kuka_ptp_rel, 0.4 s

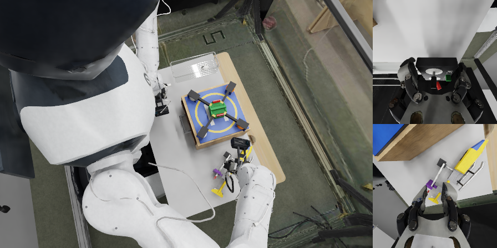R joints 8 -36 -43 -92 -11 -24 33, 352 -248 138, -4 34 -94, 88 -43 -20, 35. L joints 24 -55 39 -115 49 12 -67, 125 201 65, -1 18 -98, -100 4 1, 94. Camera 145 -257 1072, 8 25 -96, 95 -32 0

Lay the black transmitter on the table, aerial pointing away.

R: PTP_REL {A1 -2.77, A2 -3.70, A3 0.00, A4 4.88, A5 10.03, A6 10.80, A7 7.18}
R: GRIP(34.2)
L: PTP_REL {A1 3.03, A2 -3.22, A3 -1.47, A4 4.47, A5 -0.81, A6 1.78, A7 -3.19}
L: GRIP(53.2)
